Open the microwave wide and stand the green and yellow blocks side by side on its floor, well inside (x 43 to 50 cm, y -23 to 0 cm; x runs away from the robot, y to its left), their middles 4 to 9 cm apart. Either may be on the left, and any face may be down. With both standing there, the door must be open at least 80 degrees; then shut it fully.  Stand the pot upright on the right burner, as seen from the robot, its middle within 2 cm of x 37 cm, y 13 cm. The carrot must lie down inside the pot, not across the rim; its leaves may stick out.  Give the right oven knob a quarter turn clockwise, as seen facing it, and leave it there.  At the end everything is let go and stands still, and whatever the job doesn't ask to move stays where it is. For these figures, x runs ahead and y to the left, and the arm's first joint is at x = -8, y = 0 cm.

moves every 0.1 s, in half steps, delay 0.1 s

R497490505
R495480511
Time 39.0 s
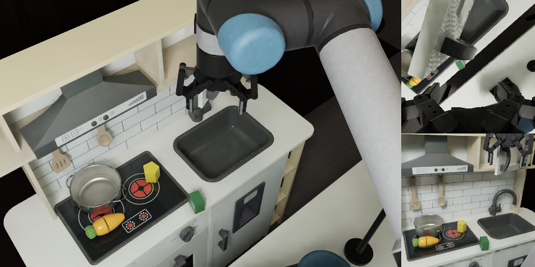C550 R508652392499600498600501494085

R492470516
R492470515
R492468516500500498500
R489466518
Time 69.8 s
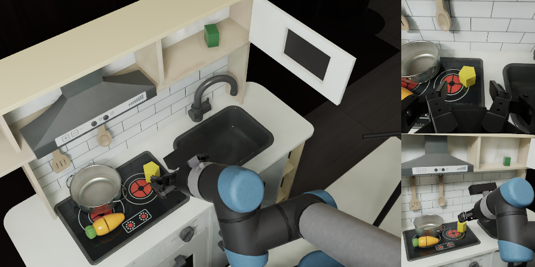C550 R479706396447563556573501568063

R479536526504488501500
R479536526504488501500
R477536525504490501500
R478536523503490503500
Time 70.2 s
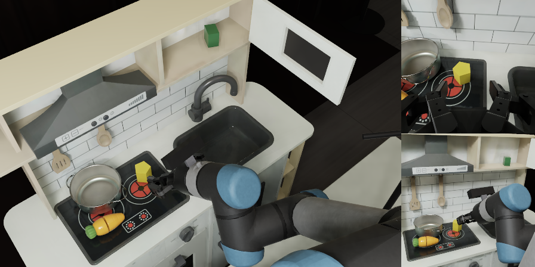C550 R476710398444562554570501572063

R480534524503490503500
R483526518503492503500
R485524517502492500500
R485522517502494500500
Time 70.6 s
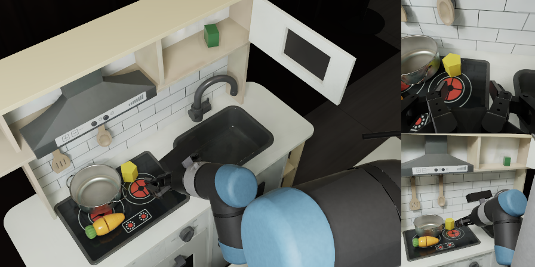C550 R474714401441561553567501574063

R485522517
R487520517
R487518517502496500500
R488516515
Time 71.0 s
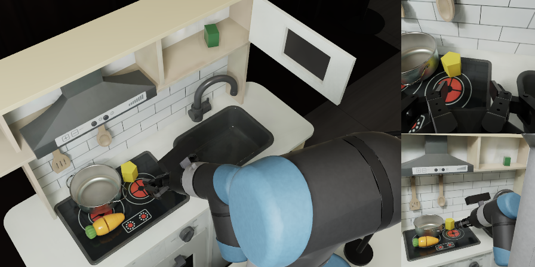C550 R472717402440561552566500575063

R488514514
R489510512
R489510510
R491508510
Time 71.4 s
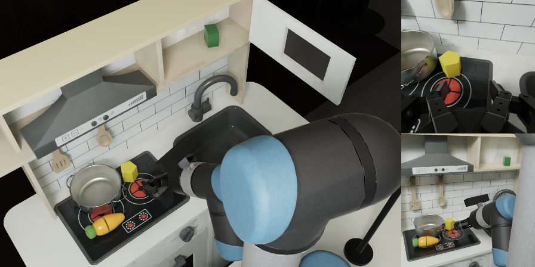C550 R471719403440561551565500576063

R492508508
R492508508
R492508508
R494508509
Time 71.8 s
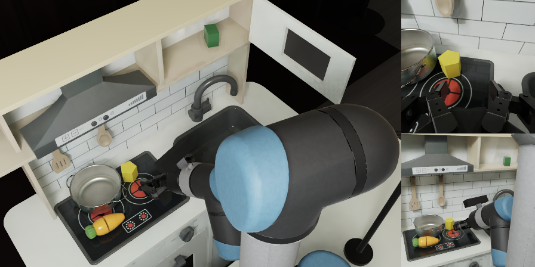C550 R470720404439561551565500576063

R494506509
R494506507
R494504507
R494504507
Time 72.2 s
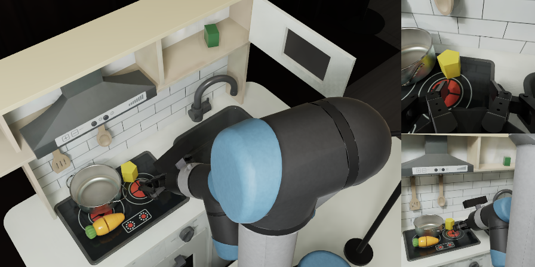C550 R470722405439561551565500576063

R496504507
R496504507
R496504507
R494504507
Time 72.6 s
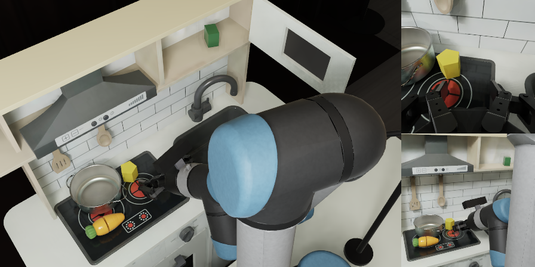C550 R469722405439561551565500576063

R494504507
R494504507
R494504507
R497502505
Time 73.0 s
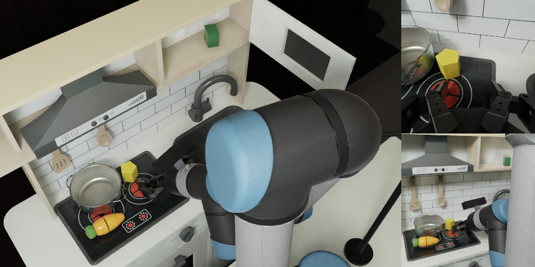C550 R469723405439561551565500576063

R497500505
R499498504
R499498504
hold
